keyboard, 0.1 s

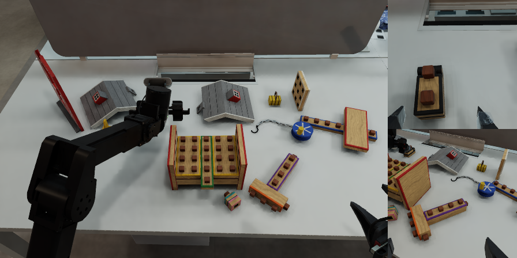R 306 486 234, -42 31 85, 90 1 44, 75. L -120 635 629, 0 53 85, 100 2 -2, 61. Camera 701, -3 77 64, 100 3 0

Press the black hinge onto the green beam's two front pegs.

L> a1 f3 w1 q1
